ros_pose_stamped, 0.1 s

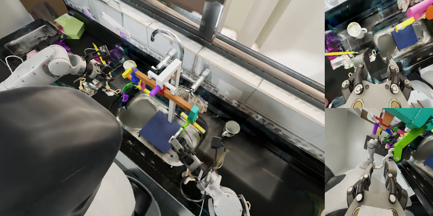R 318 -95 318, 23 97 4, 39 -6 -92, 32. L 416 368 204, 58 -28 -77, -43 -91 0, 42. Camera 149 -174 931, 35 28 -89, 62 -78 0
right_pose: {position: {x: 0.3182, y: -0.0951, z: 0.3176}, orientation: {x: -0.691, y: -0.057, z: -0.225, w: 0.685}}
right_gripper: {position: 0.0319}
left_pose: {position: {x: 0.4162, y: 0.3677, z: 0.2035}, orientation: {x: 0.917, y: -0.204, z: 0.333, w: 0.076}}
left_gripper: {position: 0.0416}

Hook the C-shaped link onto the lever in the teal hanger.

right_pose: {position: {x: 0.3162, y: -0.0953, z: 0.3118}, orientation: {x: -0.691, y: -0.056, z: -0.225, w: 0.684}}
right_gripper: {position: 0.0000}
left_pose: {position: {x: 0.4162, y: 0.3675, z: 0.2035}, orientation: {x: 0.917, y: -0.204, z: 0.334, w: 0.076}}
left_gripper: {position: 0.0418}
